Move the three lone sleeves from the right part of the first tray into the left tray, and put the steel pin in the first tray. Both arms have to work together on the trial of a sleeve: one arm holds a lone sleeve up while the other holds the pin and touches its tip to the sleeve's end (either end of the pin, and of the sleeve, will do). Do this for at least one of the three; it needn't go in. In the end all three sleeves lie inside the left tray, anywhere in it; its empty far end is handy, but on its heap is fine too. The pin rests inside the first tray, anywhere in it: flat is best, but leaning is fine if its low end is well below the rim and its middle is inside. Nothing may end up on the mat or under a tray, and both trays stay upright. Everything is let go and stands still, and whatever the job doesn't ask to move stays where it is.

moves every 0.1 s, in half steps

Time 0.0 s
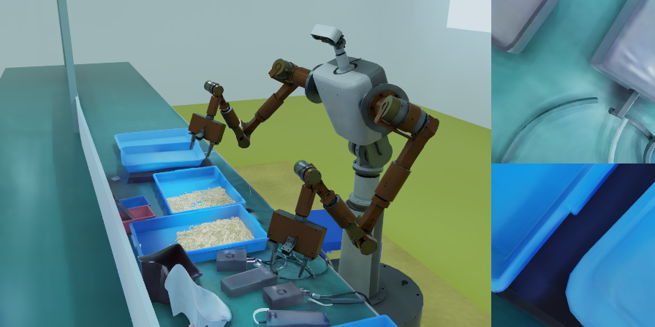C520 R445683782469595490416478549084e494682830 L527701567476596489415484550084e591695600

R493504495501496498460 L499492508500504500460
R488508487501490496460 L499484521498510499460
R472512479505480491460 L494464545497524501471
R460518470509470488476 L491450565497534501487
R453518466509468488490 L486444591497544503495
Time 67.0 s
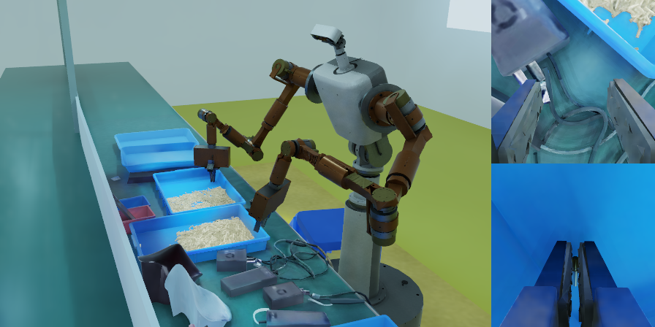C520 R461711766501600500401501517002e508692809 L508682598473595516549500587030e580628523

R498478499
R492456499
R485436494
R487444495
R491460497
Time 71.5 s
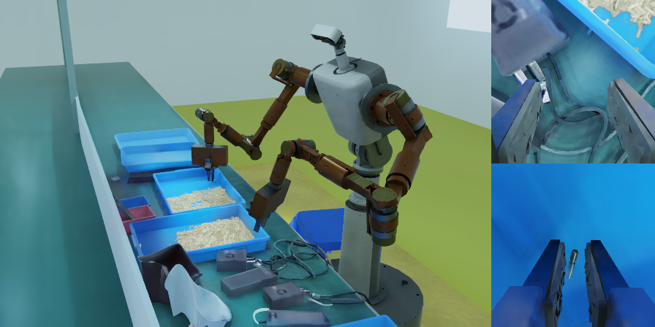C520 R458711768501600499402501518009e507691810 L508682598473595516549500587030e580628523

R500490500502516501500
R501490503502522501500
R504494506500526500500
R505500504500516500500
R502506501
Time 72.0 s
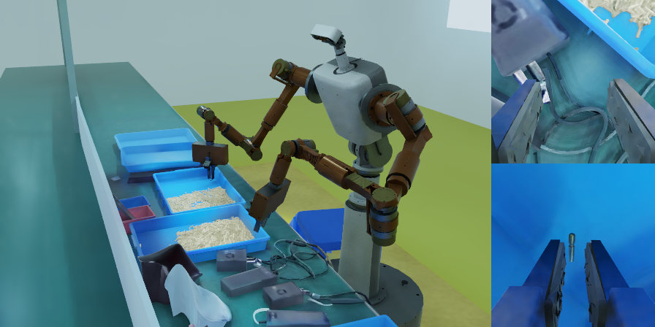C520 R459709769501600500406501533009e508691808 L508682598473595516549500587030e580628523

R500504500
hold
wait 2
R500504500
R500506500
R499506502
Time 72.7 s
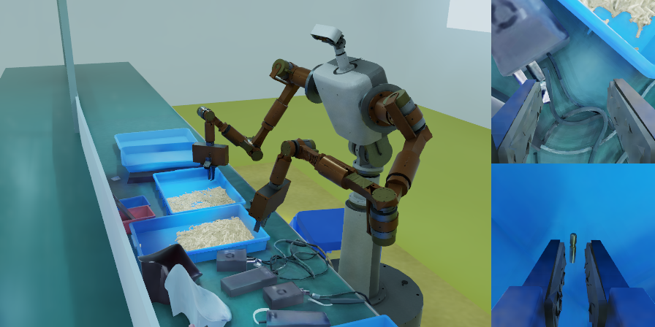C520 R459710770501600500406501534009e509692809 L508682598473595516549500587030e580628523

R501506503
R502508501
R500508500
R500504500500500500495
R500500500500500500495
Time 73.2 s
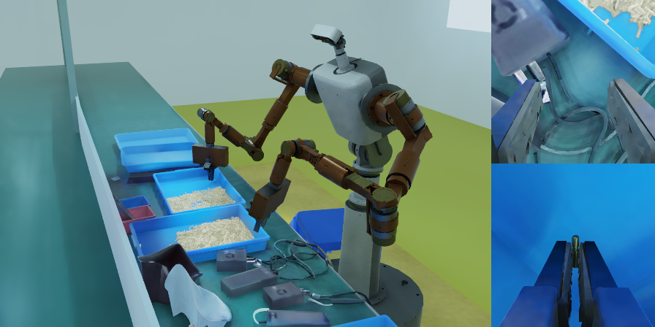C520 R459711770500600500406500534002e510692809 L508682598473595516549500587030e580628523

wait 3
R500494500
R500488500
R500486500
R500486500
R500492500
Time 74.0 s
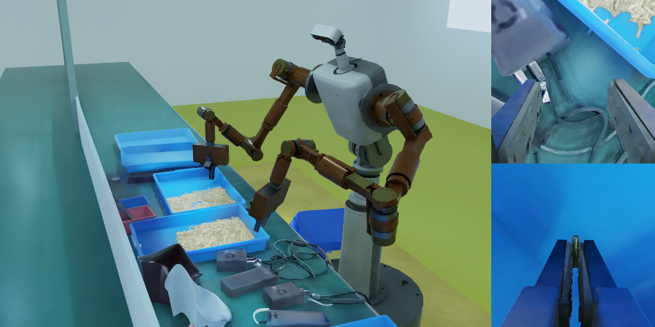C520 R459710770501600500406501534002e508691808 L508682598473595516549500587030e580628523

hold
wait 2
R496486499
R492474497
R484452492
R481436489
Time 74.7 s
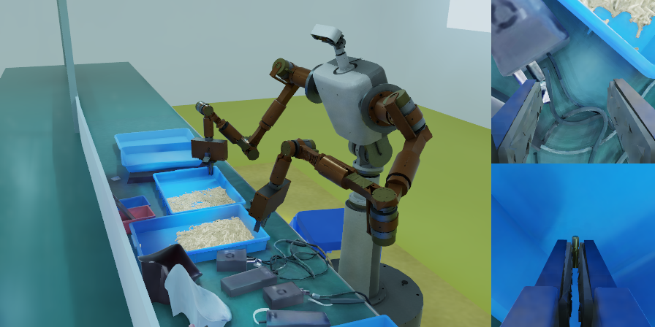C520 R458702768501600500406501533002e504689805 L508682598473595516549500587030e580628523

R488440464497496503500
R499452440493492506500
R515472407490488509500
R528488384488484510500
R533496376487480512500e522502440
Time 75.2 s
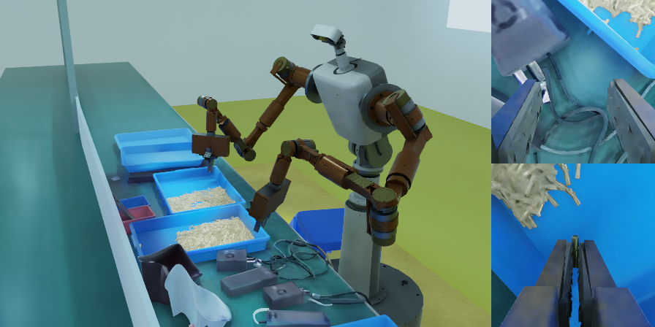C520 R460694748495600493403497524002e500686791 L508682598473595516549500587030e580628523

R533496376487482512500e523502443
R533494376488482510500
R535494375488482510500
R535494375488482510500
R535496376488482510500
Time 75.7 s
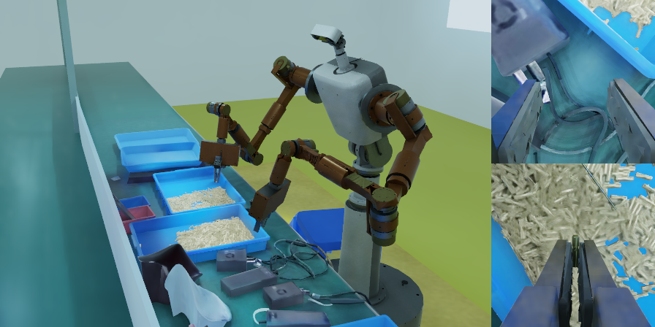C520 R469693715487597480401488508002e507686776 L508682598473595516549500587030e580628523

R533494376487482512500
R533494376487482512500
R535494375488482510500
R535494375488482510500
R531498386488482510500
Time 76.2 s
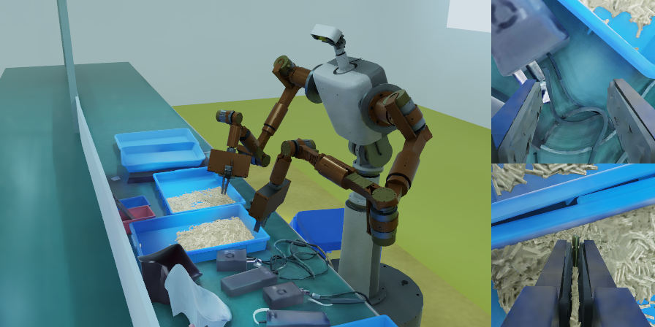C520 R477691682481592466403478494002e514684763 L508682598473595516549500587030e580628523

R530500396490484511500
R524510424493488508500
R518520445494492504500
R515528461
R510534472
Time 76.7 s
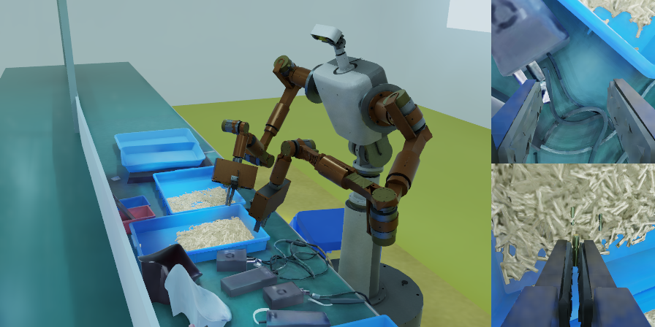C520 R481696666479589459405472488002e518683758 L508682598473595516549500587030e580628523

R509536476
R508540477
R508534484
R507528488e496502505
R503514492e490500503
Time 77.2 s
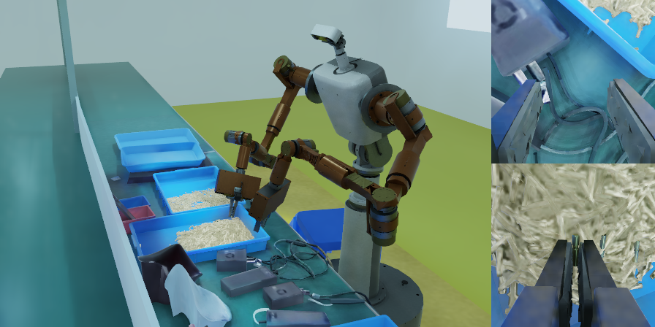C520 R484704661480589459405473488002e520684758 L508682598473595516549500587030e580628523

R501504498
hold
hold
hold
R500500500500500500513
R500500500500500500513
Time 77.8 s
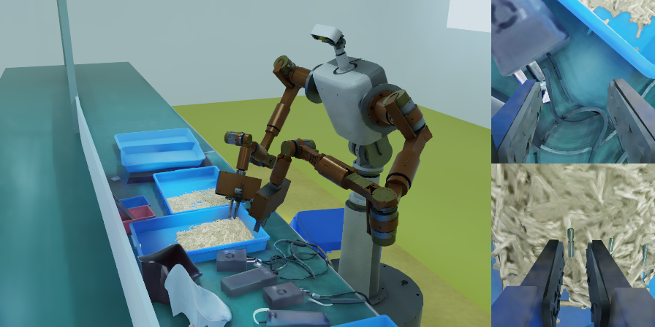C520 R485705661480589460405473487012e520684758 L508682598473595516549500587030e580628523

R499488504500500500521
R498476506500500500516
R498450510
R498428516
R496420518
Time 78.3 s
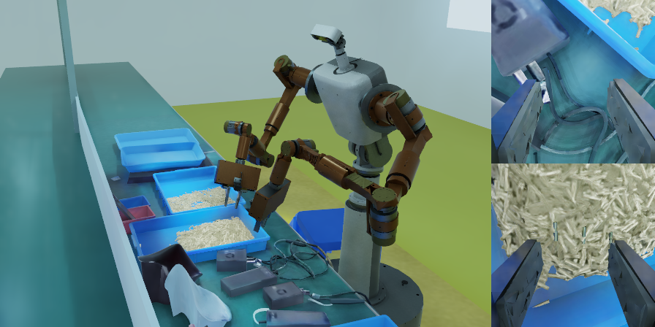C520 R484693663480589460405473488031e517681756 L508682598473595516549500587030e580628523

R496420516
R498442512
R498462506
R499482502
R500496500
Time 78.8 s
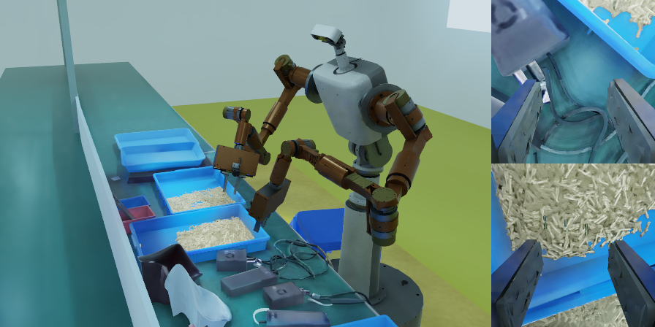C520 R482682666479589460405472488031e513677752 L508682598473595516549500587030e580628523

hold
hold
hold
hold
hold
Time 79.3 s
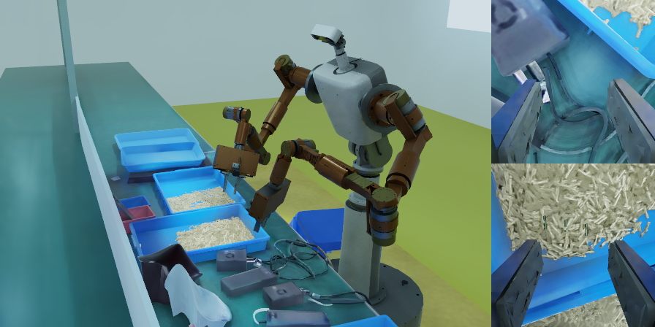C520 R482682666479589460405472488031e513677752 L508682598473595516549500587030e580628523

hold
hold
hold
hold
hold
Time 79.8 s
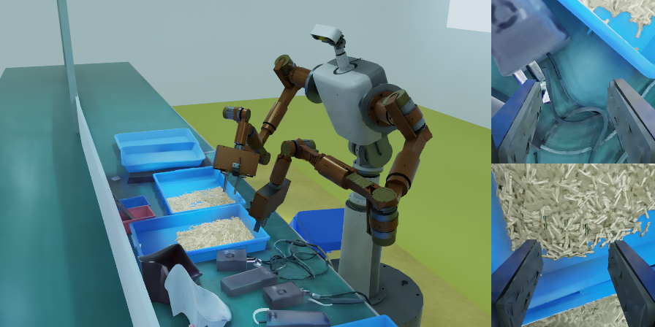C520 R482682666479589460405472488031e513677752 L508682598473595516549500587030e580628523

hold
hold
hold
hold
hold
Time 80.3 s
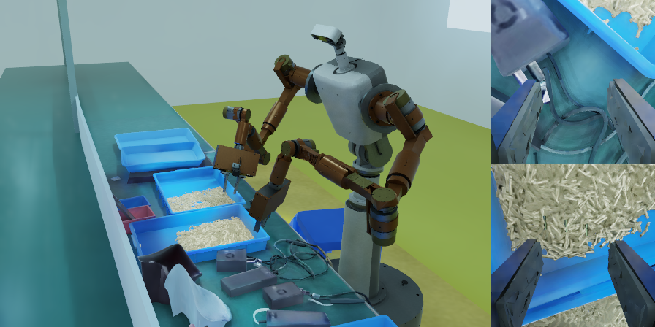C520 R482682666479589460405472488031e513677752 L508682598473595516549500587030e580628523

done
